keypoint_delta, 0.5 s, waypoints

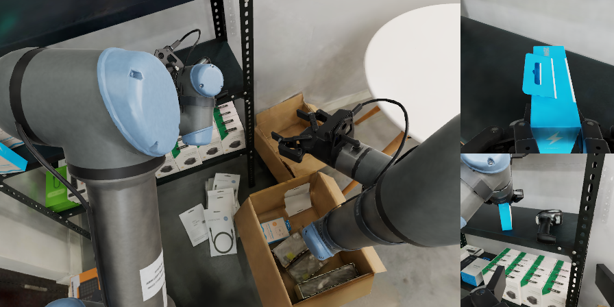R 73 614 441, -67 24 71, 73 1 68, 87. L -306 663 655, -67 53 53, 62 0 79, 36. Camera 1536, -9 86 50, 99 10 0

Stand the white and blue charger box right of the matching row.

R500500500497500497503500503 L485464494478500473523499530
